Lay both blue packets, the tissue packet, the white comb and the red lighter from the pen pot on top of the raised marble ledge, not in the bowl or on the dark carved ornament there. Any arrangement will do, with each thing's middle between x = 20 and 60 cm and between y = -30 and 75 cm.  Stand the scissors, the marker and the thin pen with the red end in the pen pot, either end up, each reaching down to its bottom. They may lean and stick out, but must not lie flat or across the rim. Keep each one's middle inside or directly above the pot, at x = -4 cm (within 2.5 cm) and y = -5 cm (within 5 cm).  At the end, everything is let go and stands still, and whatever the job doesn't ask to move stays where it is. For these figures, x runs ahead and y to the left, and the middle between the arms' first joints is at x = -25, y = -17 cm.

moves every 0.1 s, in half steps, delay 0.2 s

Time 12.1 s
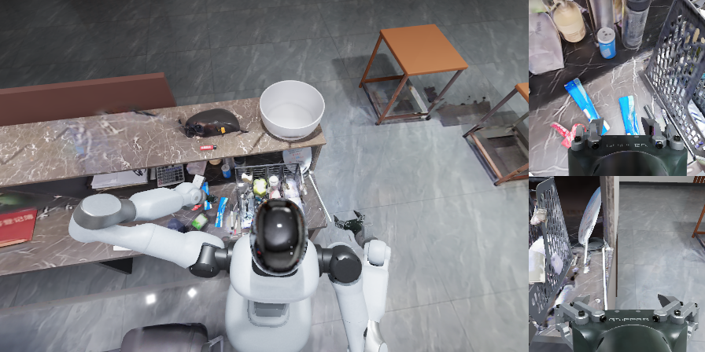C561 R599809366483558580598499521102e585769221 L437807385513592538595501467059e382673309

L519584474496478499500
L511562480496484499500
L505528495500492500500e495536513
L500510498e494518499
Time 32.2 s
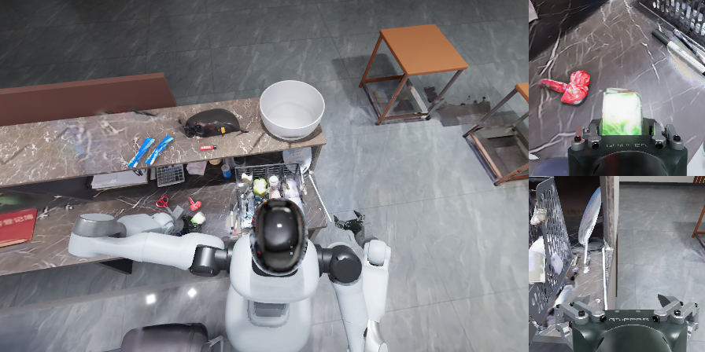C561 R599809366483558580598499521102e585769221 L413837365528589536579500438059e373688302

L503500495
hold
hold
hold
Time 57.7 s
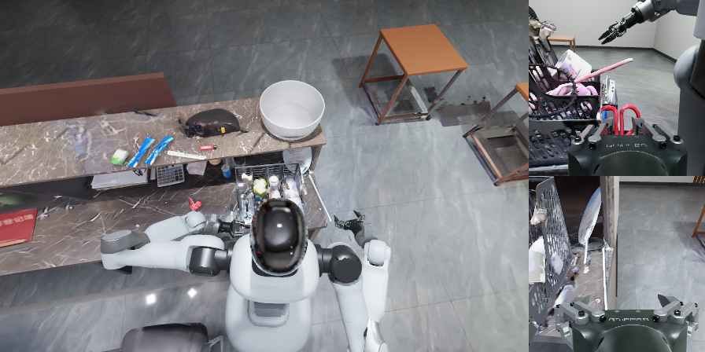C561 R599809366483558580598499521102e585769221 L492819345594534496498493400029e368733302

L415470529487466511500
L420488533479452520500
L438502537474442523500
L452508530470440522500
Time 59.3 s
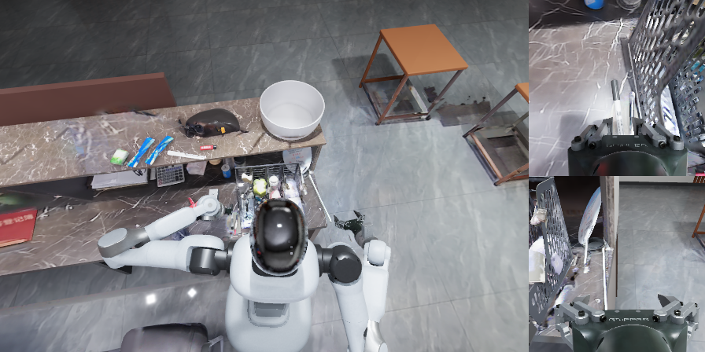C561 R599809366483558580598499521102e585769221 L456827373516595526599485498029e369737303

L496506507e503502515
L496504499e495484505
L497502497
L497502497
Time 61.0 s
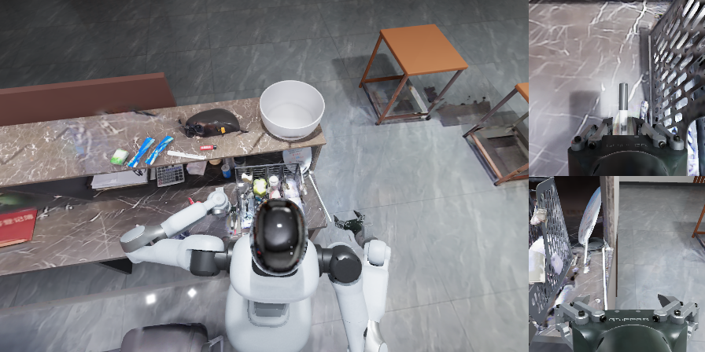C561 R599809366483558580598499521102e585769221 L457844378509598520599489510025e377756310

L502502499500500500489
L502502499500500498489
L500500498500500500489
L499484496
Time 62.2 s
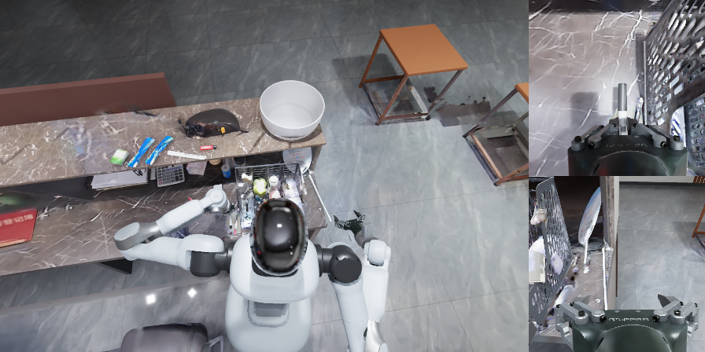C561 R599809366483558580598499521102e585769221 L456833376509598519599489510012e373746311

L501498502
L501498502
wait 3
L503484488506510491490
L505470477512520482490
L506458456518530477490
L513452445522536474490
L515446436527542471490
L519446428530546470490
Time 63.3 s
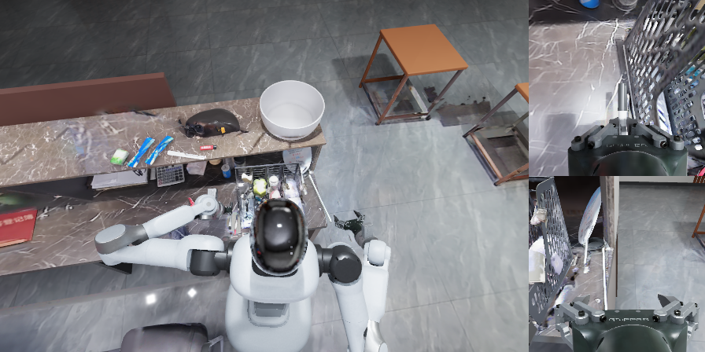C561 R599809366483558580598499521102e585769221 L458826373527592529596475492012e368725303

L524448425535548473490e538346488
L525452430537546476490
L535458438540544479490
L532462450545540482490
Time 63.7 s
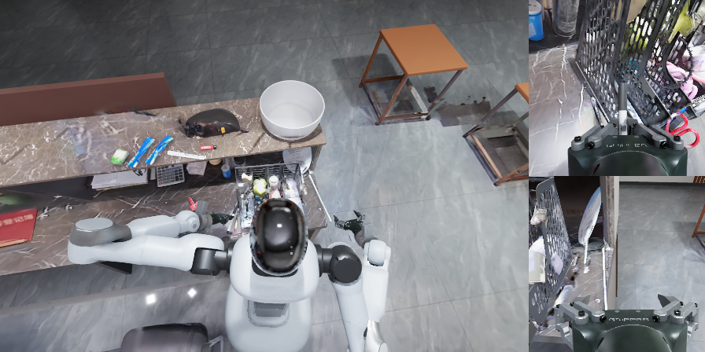C561 R599809366483558580598499521102e585769221 L466811360560571537577464447012e372689298

L541466456549536485490
L544472463552532490490
L554478472555528492490
L558484479559524495490
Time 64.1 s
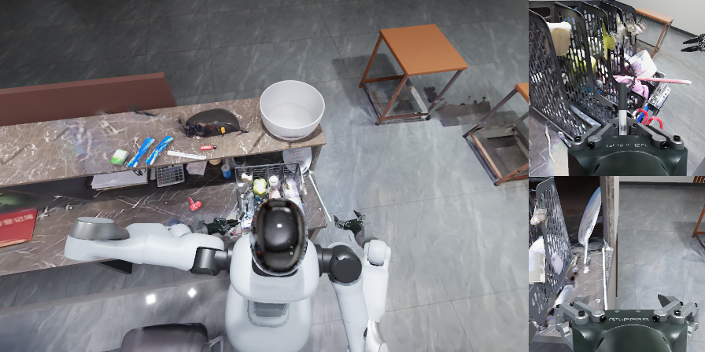C561 R599809366483558580598499521102e585769221 L473803352576551540556480419012e373687299

L557502487554516496490
L553518492548512497490
L528550496527506500490
L504572501506500501490
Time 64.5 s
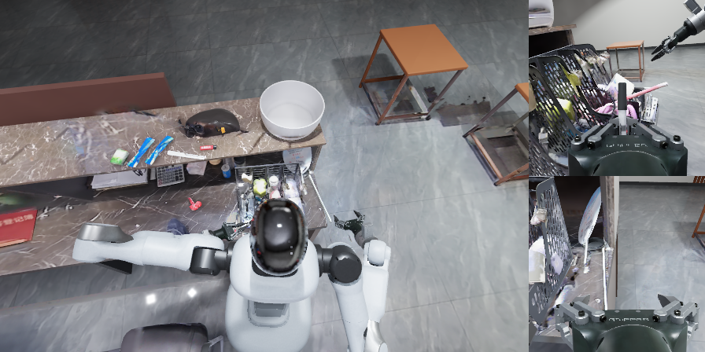C561 R599809366483558580598499521102e585769221 L487801348585529544539519410012e368705301

L494586501
L494584501
L494576499
L494564499
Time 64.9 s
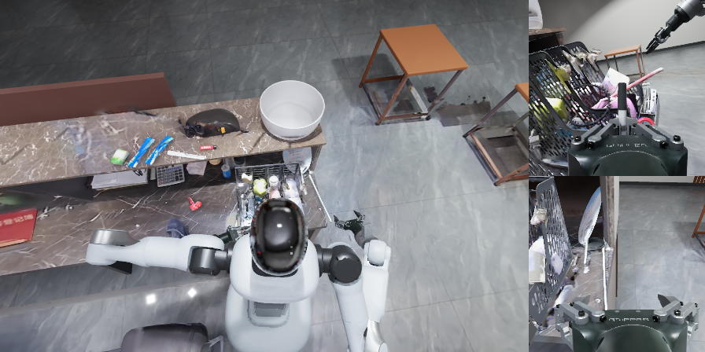C561 R599809366483558580598499521102e585769221 L489813348586527544539522411012e367720302

L494536499500500500514
L494516499500500500514
L499506498500498502512
L501504496498498500505
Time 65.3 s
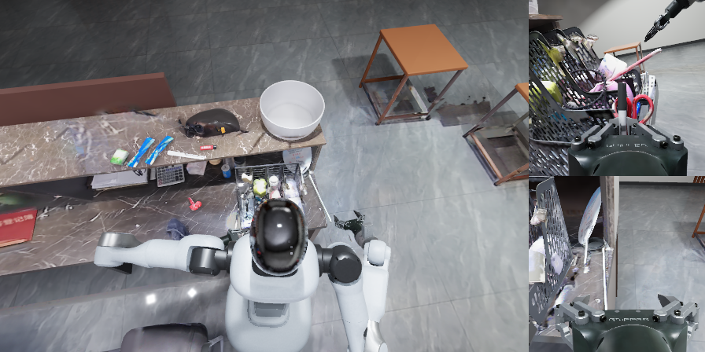C561 R599809366483558580598499521102e585769221 L488822348585527544539523411017e368729302

L501502494
L499504496
L499504498
hold
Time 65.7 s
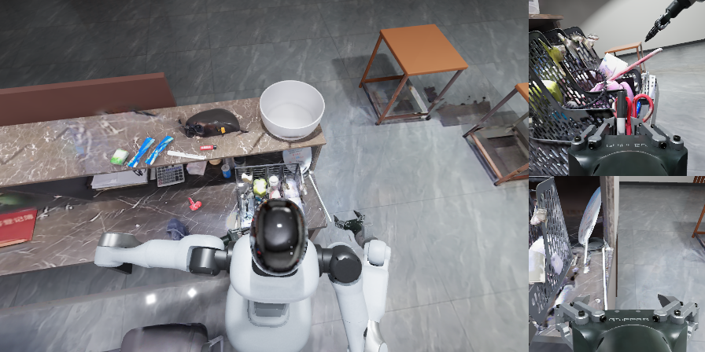C561 R599809366483558580598499521102e585769221 L488822348585527545539522411025e368729302

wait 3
L483490492
L467480482
L438478477491490504500
L417480476483480504500
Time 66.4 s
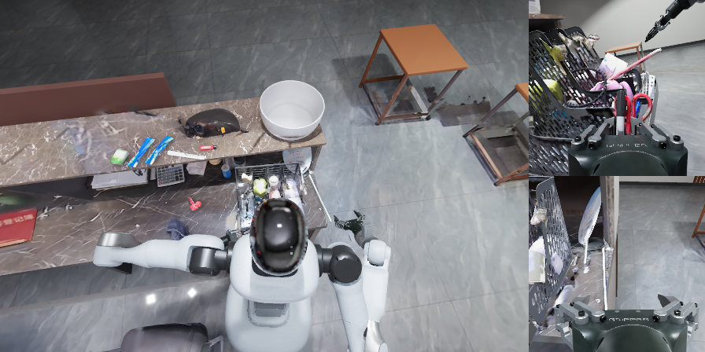C561 R599809366483558580598499521102e585769221 L486821347585527545540522411025e368726302

L415498486470466507500
L424518499459456509500
L444522510455456508500
L453522516453458507500
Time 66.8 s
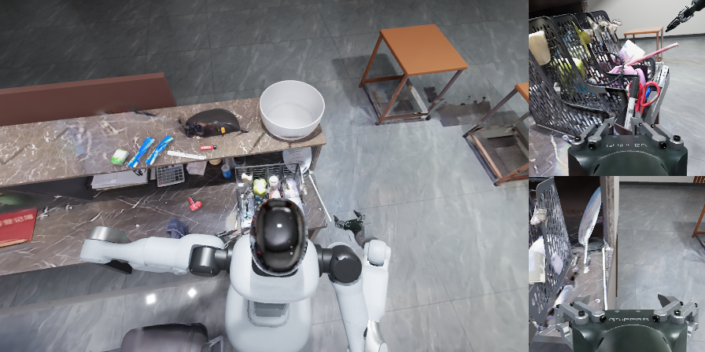C561 R599809366483558580598499521102e585769221 L469821345574540555556510418025e367711302

L471518528451462507500
L481516537449464507500
L499510549450468505492
L506512553450472505492
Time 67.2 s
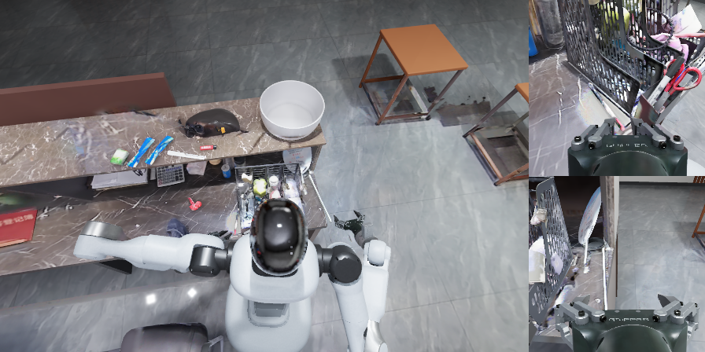C561 R599809366483558580598499521102e585769221 L457829348551566555579487441025e369702302

L516510563448476502494
L518510570448476502500e487598503
L517510578454480502500
L516510572461484501500
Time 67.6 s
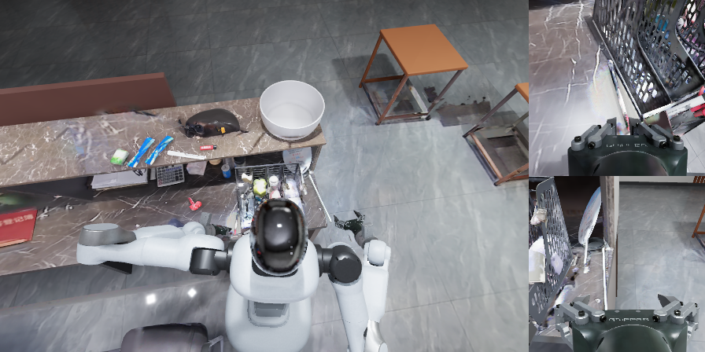C561 R599809366483558580598499521102e585769221 L458834355539587531590471469019e368708301

L512510564467486502500
L509510558473488502500e522606544
L503504540487492501500
L495500523
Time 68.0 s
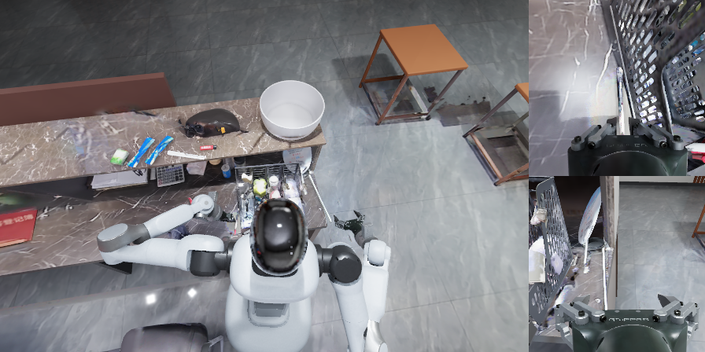C561 R599809366483558580598499521102e585769221 L462837366536593505593465491018e369733306

L496498507
L499498506
L499496506
L501496504
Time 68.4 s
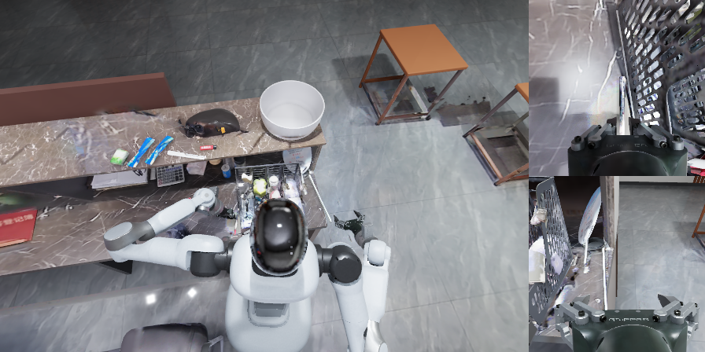C561 R599809366483558580598499521102e585769221 L462838369535594505594465493018e370738308

L499498504
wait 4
L502504500
L504508501
L506512499
L502510499
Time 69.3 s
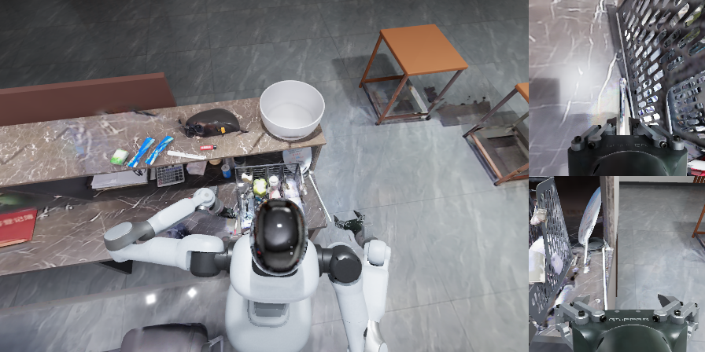C561 R599809366483558580598499521102e585769221 L462838370535594505594465492018e370739308

L501512494
L503514497e502494511
L505516495e501494515
L500508498
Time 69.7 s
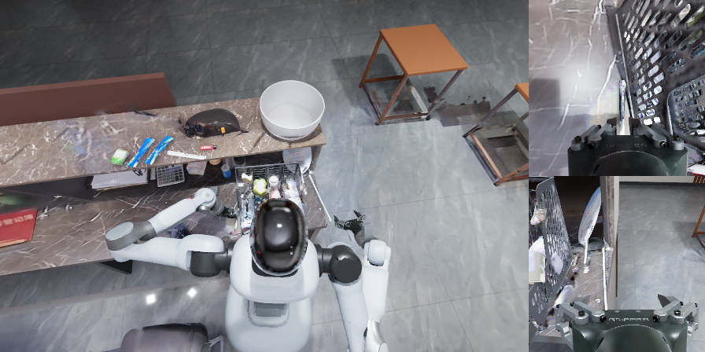C561 R599809366483558580598499521102e585769221 L463839370535593506593465492018e371740309

L499510498
L502512499
L505514497
L503510495
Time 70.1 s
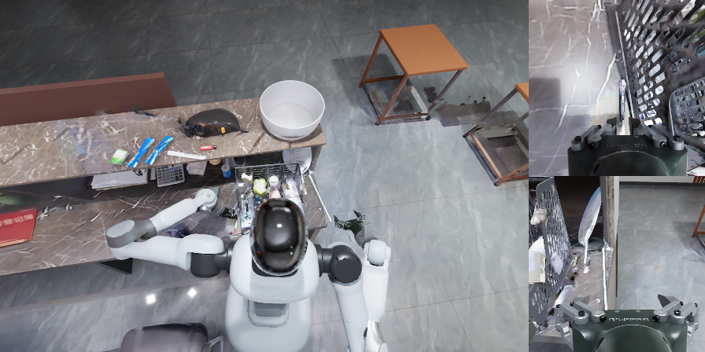C561 R599809366483558580598499521102e585769221 L463841370535594506594465492018e371739311

L503512495
L505514495e501494513
L503514495e501492515
L499510498
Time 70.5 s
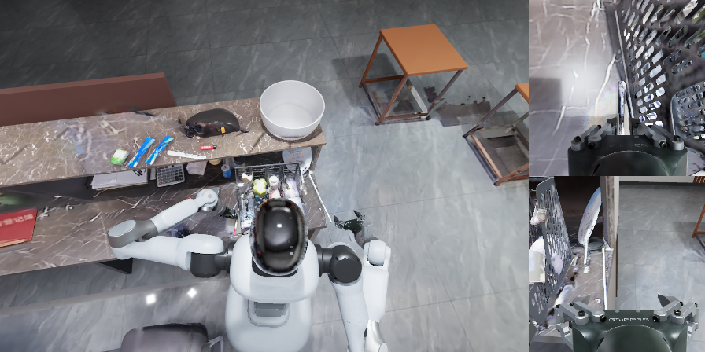C561 R599809366483558580598499521102e585769221 L465843370535593505593465492018e371740312

L497510497
L499510496
L499512496
L499514494
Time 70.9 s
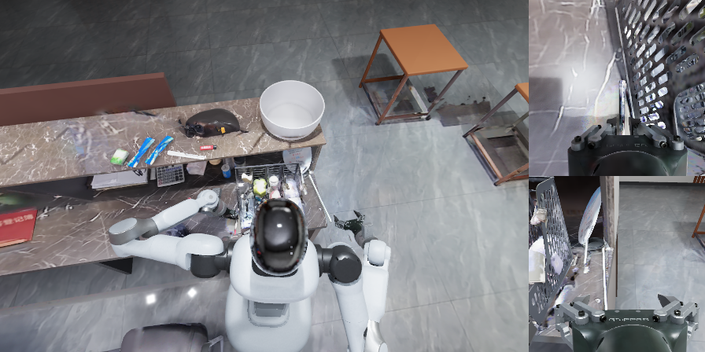C561 R599809366483558580598499521102e585769221 L464844370535594506594465492018e372740313

L499512494
L500500500500500500500
hold
hold
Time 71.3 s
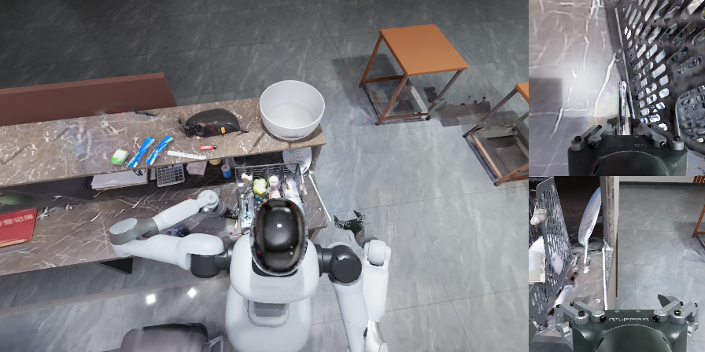C561 R599809366483558580598499521102e585769221 L464845371535593506593465492018e372740313

hold
L500502500500500500482
L500502500500500500482
L500502500500500500489
L500500498500500500493
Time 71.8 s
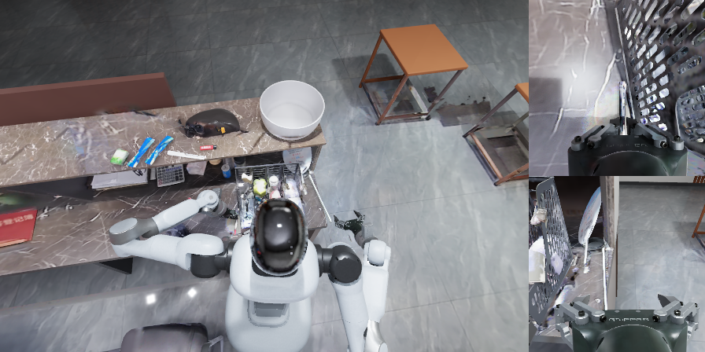C561 R599809366483558580598499521102e585769221 L464845371535593506593465492008e372740313

L500500498500500500493
L500500498500500500493
L496480499
L490460498
L487444501
L487438501
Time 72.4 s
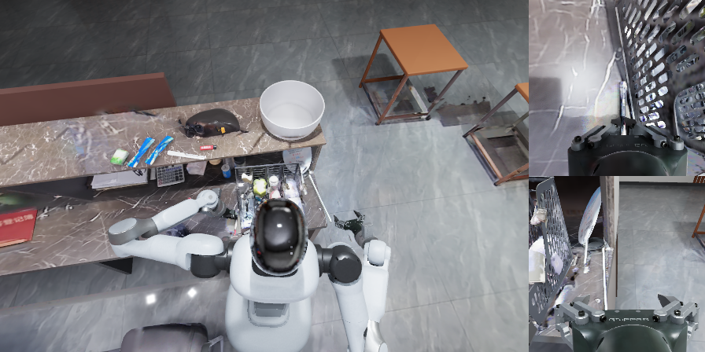C561 R599809366483558580598499521102e585769221 L464843370535593505593465493008e371739313

L493460503
L499484504
hold
hold
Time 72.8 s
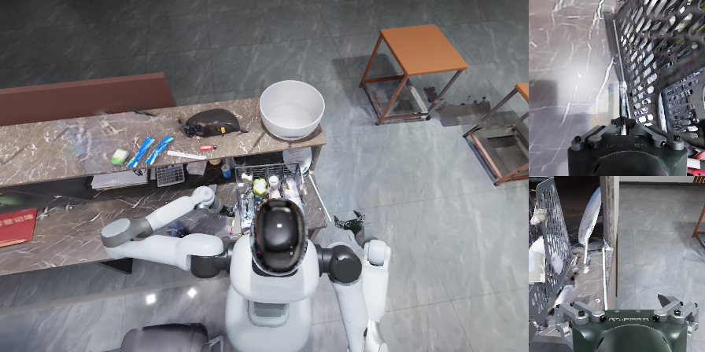C561 R599809366483558580598499521102e585769221 L462834370535593506593465492008e369732310

hold
L497482493514504495493
L497466487529506490493
L497456470538510486493
L503450460543514483493
L506444450547518482493
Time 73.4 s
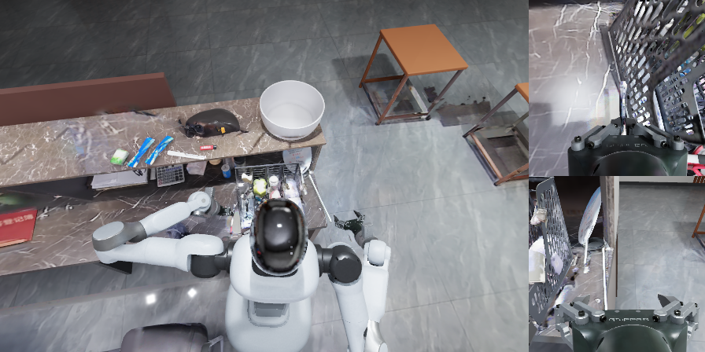C561 R599809366483558580598499521102e585769221 L461829371540590519591463484008e368722303

L510440447552522481493
L517444444552528481493
L521448447552532481492
L526454451549538485492
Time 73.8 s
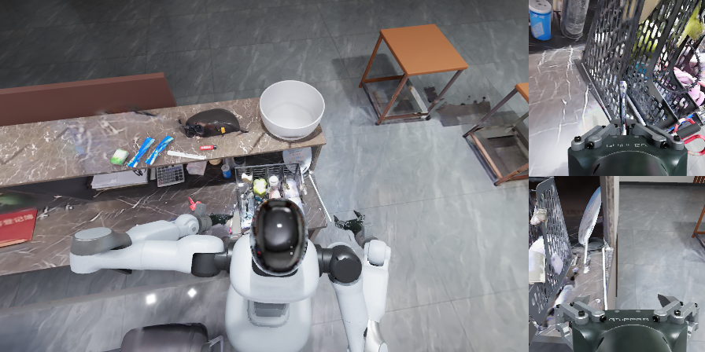C561 R599809366483558580598499521102e585769221 L463814363558567546580464452008e370697293

L525462455546540488492e502496519
L534466461545544492492e496512518
L542472461542548496492
L553476467539554501492
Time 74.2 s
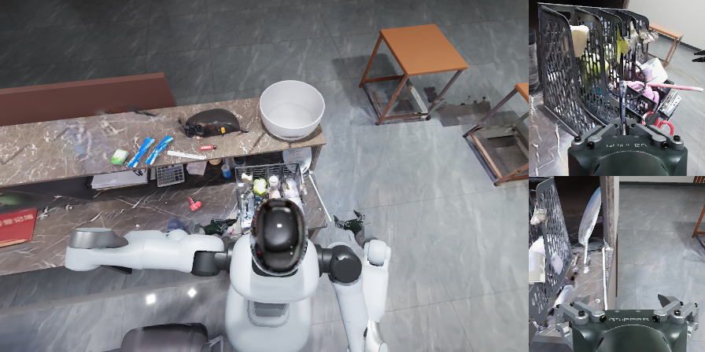C561 R599809366483558580598499521102e585769221 L469805355576546547560478423008e371693294

L558482471536556504492
L556498478532550505492
L552516479525544506492
L531544491514526503492
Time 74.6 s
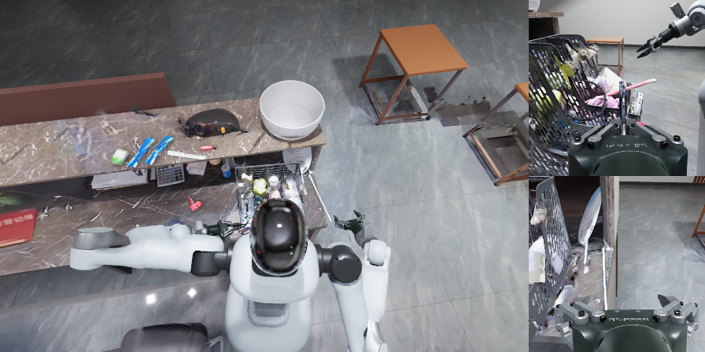C561 R599809366483558580598499521102e585769221 L481801346590537525526502403008e369700295

L509564504504508501492
L495580503
L494582501
L494570499
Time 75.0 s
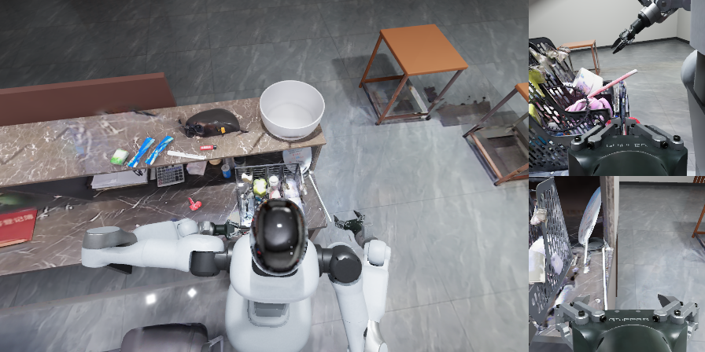C561 R599809366483558580598499521102e585769221 L487810345592536513510511401008e367713300

L496558499
L496534499500498502514
L496514499500498500512
L499504498500500500509
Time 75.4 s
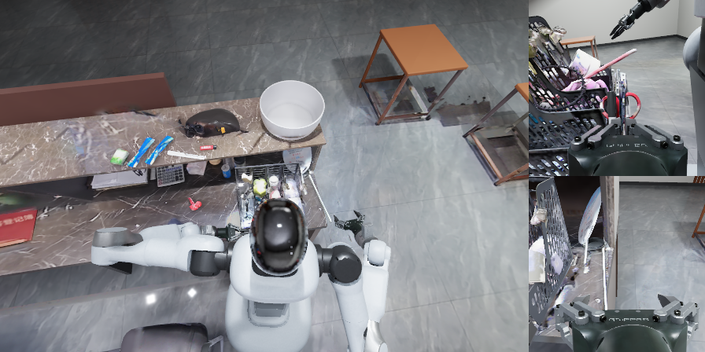C561 R599809366483558580598499521102e585769221 L486822345592537514510511401008e367723303

L499504498
hold
hold
hold
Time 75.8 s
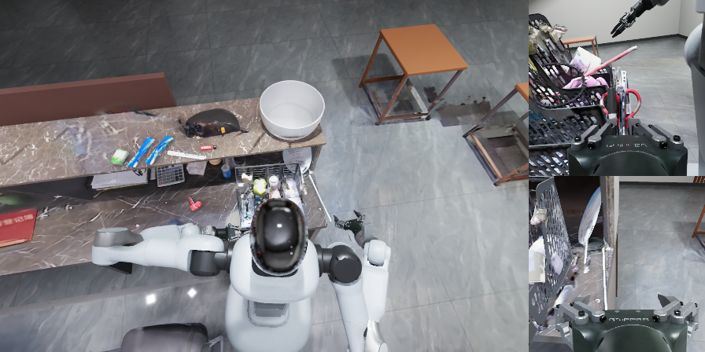C561 R599809366483558580598499521102e585769221 L486823345592537514511511401019e367723303

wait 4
L486490497
L472480496
L452456495
L442436493
L454420495
L475410500
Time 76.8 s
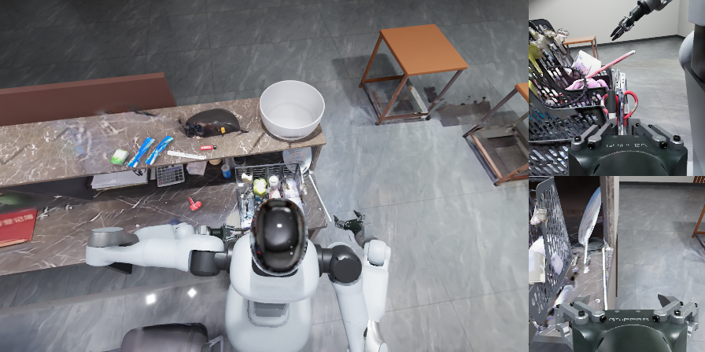C561 R599809366483558580598499521102e585769221 L477816343592537514511510401019e367713300

L494424501
L498446500
L502470500
L501486504
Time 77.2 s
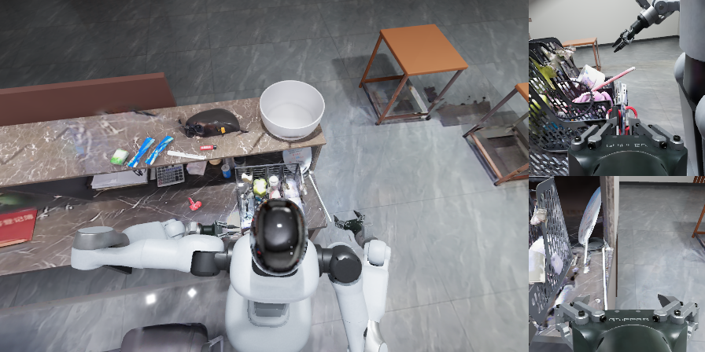C561 R599809366483558580598499521102e585769221 L473803342592538514511510401019e369699295

L501494504
L501496504
L501496504
L501496504
L501496504
hold
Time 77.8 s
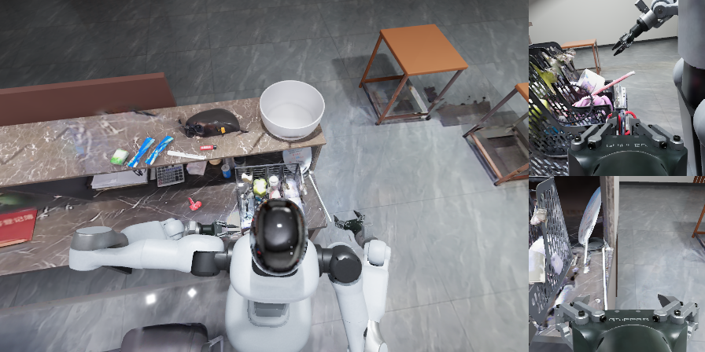C561 R599809366483558580598499521102e585769221 L473801342592537514510510401019e369697294

hold
hold
hold
hold
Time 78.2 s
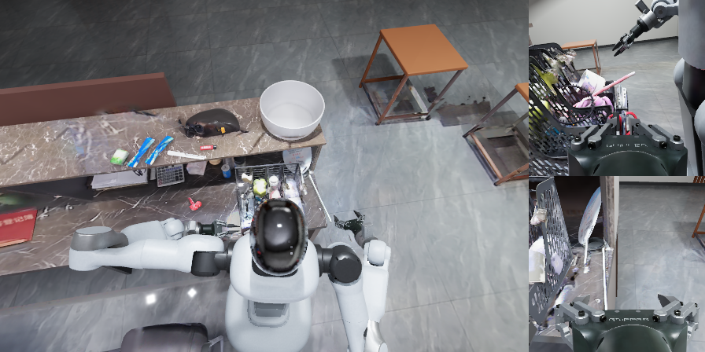C561 R599809366483558580598499521102e585769221 L473801343592537514510511401019e370697294

hold
hold
hold
hold
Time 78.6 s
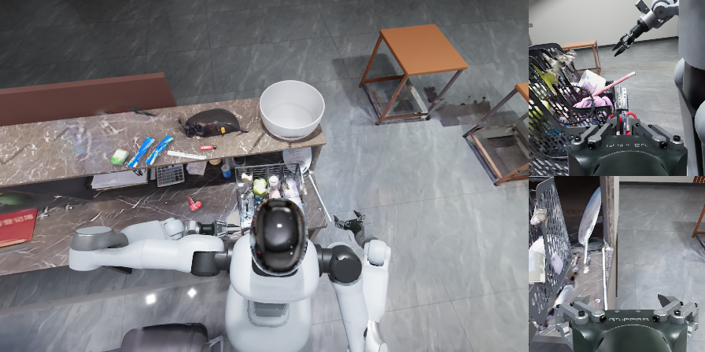C561 R599809366483558580598499521102e585769221 L473801343592537514510511401019e370697294

hold
hold
hold
hold
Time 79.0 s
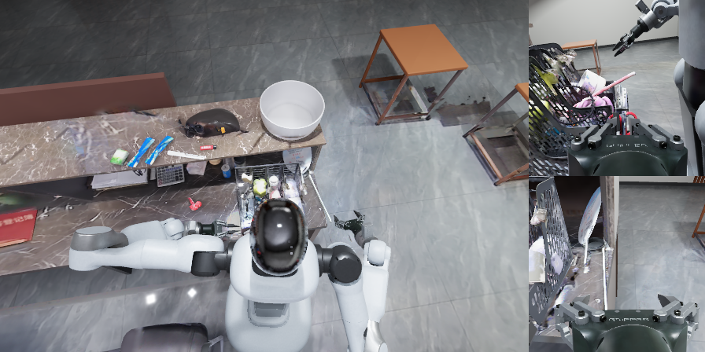C561 R599809366483558580598499521102e585769221 L473801343592537514511511401019e370697294

hold
hold
hold
hold
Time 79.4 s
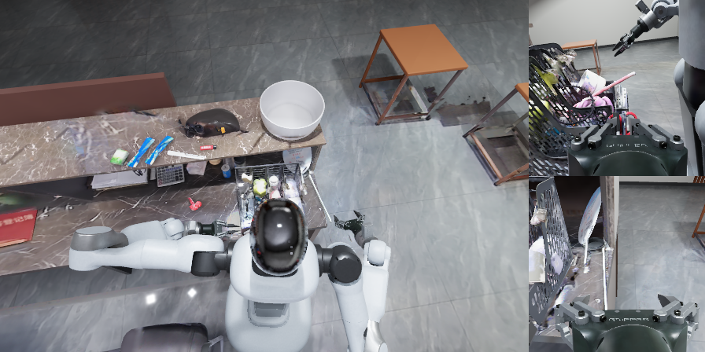C561 R599809366483558580598499521102e585769221 L473800343592537514511511401019e370697294

done
